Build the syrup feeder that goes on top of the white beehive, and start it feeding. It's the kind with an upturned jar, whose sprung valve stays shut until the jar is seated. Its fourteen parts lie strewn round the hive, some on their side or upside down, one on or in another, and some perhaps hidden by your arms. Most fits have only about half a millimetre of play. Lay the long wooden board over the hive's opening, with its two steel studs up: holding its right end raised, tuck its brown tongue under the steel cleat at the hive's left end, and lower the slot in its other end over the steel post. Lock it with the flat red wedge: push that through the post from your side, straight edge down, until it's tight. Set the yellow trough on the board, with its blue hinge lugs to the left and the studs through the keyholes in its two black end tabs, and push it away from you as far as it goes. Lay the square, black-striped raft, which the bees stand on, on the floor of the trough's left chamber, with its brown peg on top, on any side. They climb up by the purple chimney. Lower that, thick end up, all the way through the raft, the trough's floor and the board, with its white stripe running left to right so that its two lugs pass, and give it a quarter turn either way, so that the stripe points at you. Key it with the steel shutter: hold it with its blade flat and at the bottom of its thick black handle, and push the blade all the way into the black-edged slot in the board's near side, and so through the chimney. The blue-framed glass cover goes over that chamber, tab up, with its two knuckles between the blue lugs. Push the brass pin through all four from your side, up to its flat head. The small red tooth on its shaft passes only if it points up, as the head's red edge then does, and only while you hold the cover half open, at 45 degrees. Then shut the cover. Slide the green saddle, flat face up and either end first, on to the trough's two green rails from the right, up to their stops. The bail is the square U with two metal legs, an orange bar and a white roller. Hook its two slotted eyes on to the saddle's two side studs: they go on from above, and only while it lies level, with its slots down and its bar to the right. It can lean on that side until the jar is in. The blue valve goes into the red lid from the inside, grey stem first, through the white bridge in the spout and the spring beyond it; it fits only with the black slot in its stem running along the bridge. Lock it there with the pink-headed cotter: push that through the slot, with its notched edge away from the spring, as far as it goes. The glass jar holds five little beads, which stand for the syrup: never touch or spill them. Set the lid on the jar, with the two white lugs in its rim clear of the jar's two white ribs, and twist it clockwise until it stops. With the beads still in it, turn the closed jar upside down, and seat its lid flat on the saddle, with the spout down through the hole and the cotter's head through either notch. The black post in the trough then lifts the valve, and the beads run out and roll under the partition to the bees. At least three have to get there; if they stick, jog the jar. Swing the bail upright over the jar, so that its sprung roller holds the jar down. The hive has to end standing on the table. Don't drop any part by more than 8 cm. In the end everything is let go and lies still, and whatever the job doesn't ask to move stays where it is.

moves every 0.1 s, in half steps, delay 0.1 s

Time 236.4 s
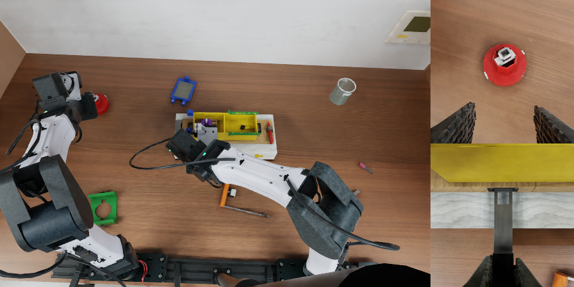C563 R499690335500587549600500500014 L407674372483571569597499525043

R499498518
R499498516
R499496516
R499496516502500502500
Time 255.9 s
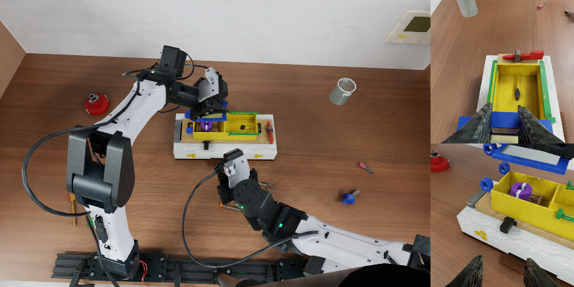C563 R509669322457537582588500547029 L513662362586550506503507400018

L507534481486506495490
L507534481486506495490
L507534481484506495490
L507532481484506495490
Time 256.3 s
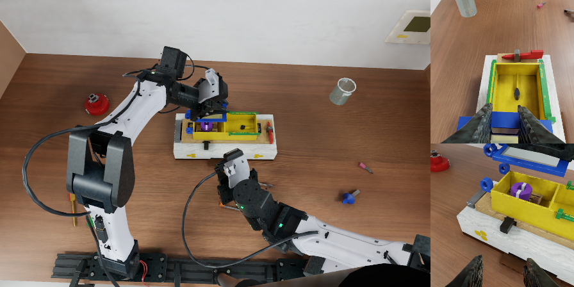C563 R509669322457537582588500547029 L514662362586550506502508400018

L505532482484506495490
L505528484486504497490
L503516488490502497490
L501504492
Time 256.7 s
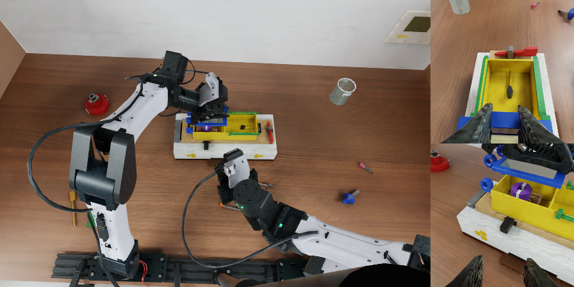C563 R509669322457537582588500547029 L514666361587549502501503400018

hold
hold
hold
hold
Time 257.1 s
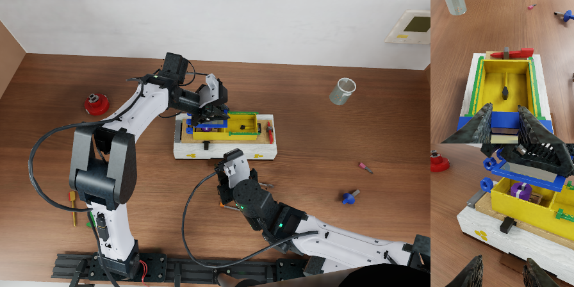C563 R509669322457537582588500547029 L514666360588548500500501400018

L498502502
L500504502
L500506502498498502490
L500506502
L500508504
L500510504498498504490
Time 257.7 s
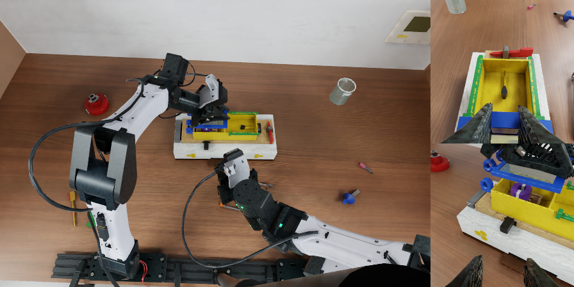C563 R509669322457537582588500547029 L514666359588548500500500400018

L500512504
L500512504496498504490
L500514504496498504490
L500514504496498504490
L500510504
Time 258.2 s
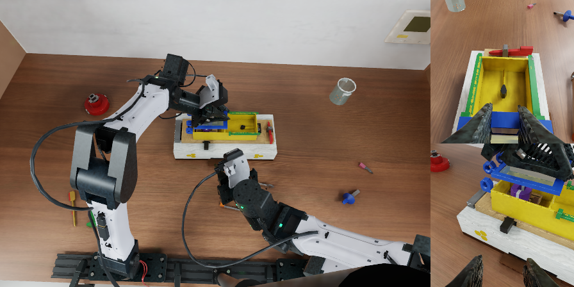C563 R509669322457537582588500547029 L515667359588548500501498400018

L500508504
L500506504
L500506504
L500506504
L500504504
L500502504
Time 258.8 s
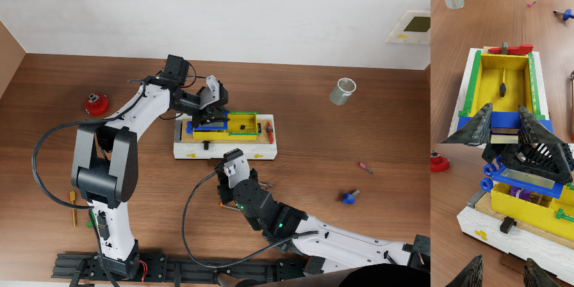C563 R509669322457537582588500547029 L515669359587549499501497400018

L500498504
L500496504
L500496504
L500496504
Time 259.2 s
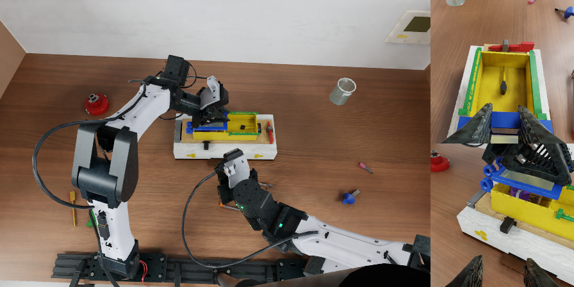C563 R509669322457537582588500547029 L515669359586550499501497400018

L500494504
L500494502
L500494504
L500494504
L500494504
L500496504
L500500502502498502490
hold
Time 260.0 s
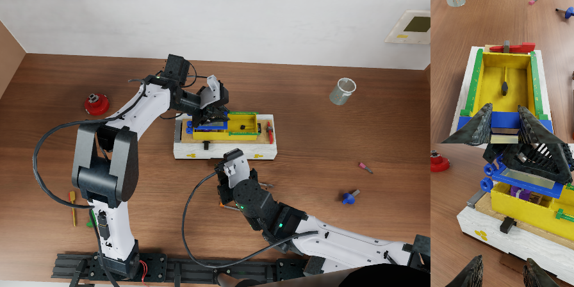C563 R509669322457537582588500547029 L515669360587550500501497400018

hold
hold
hold
hold
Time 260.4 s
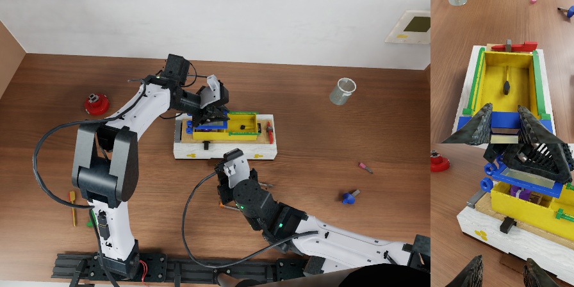C563 R509669322457537582588500547029 L515669360586551501502498400018

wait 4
L500502496
L498500496
hold
hold
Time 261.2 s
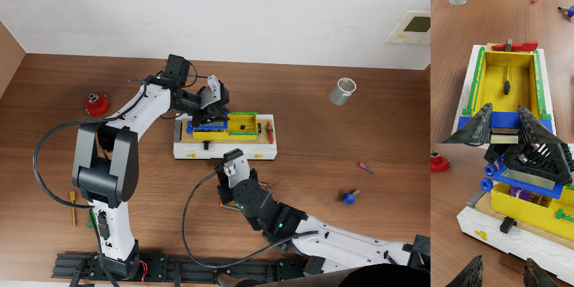C563 R509669322457537582588500547029 L515669360586551501502497400018

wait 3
L498498500
L498500500
L498502500
L498504500
L498504502
L496504502
L496506502
L496508502
L496510504
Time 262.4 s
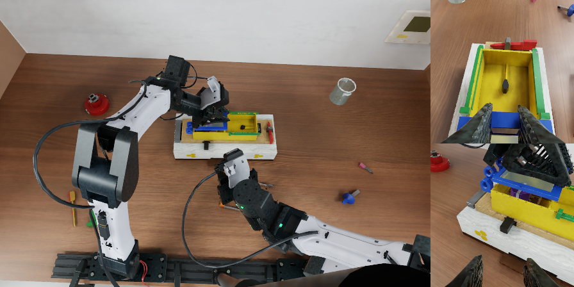C563 R509669322457537582588500547029 L515670360586551501502497400018

L494512504
L494512504
L496510502
L498510502
L496510502
L496510502
L498510500
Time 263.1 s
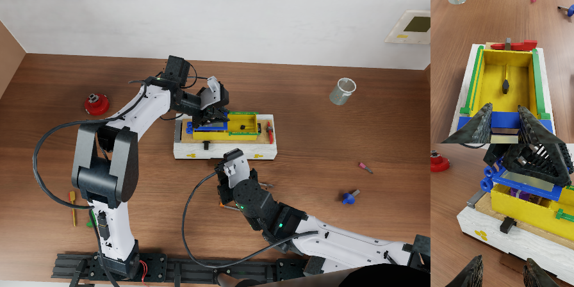C563 R509669322457537582588500547029 L515670360586551501502498400018

L498510500
L498510500
L500506502
L500506502
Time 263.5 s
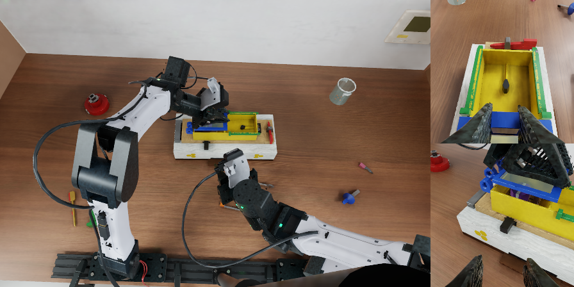C563 R509669322457537582588500547029 L515670360586551501501499400018

L500506502
L500506502
L500506502
L500504502
hold
L500494500
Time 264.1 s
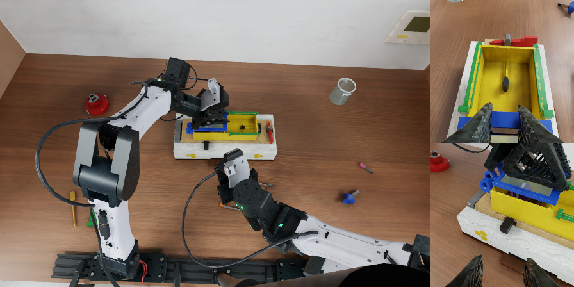C563 R509669322457537582588500547029 L515672360586551500501498400018

L500494500
L500494500
L500496500
L498500500
L498502500
L498506500
L498508500
L498510500
L498512500
L498514500
L498516500
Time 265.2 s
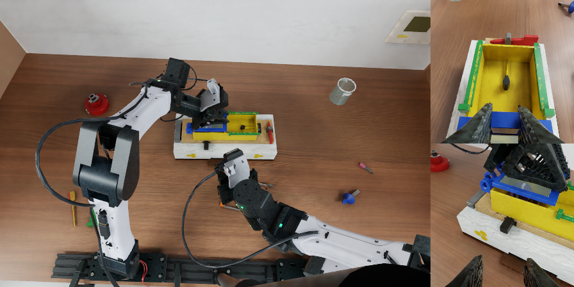C563 R509669322457537582588500547029 L514672360586551500502498400018

L498516500
L498514500
L498512500
L498512500
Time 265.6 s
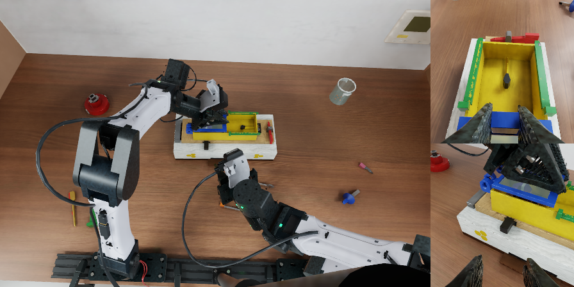C563 R509669322457537582588500547029 L514673360586551501502498400018

L498510500
L500510498
L500508498
L500504498
L500504498
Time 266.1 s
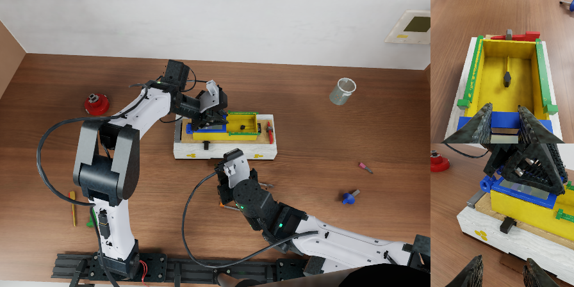C563 R509669322457537582588500547029 L514674360586551501502498400018

L500504498
L500504498
L500504500
L500504500
L500504500
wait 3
L502502498
L506502498
L504502498498500502515
L504502498498500502515
L502500500498500502513
hold
